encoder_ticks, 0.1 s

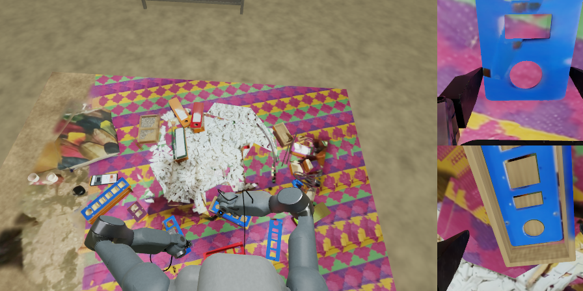R joints 7 82 -97 73 -80 37 -24, 429 10 77, 17 5 -98, -84 52 -12, 101. L joints 15 -41 92 -97 -146 -20 -36, 180 237 11, 0 0 -100, 57 -82 0, 79. Camera 75 45 1513, 47 2 -88, 6 -100 1
2131,2979,941,2883,1132,2472,1770,101,2223,1586,3096,940,382,1817,1639,79

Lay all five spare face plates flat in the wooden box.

2132,2922,946,2925,1162,2455,1731,101,2214,1615,3082,894,400,1821,1611,66
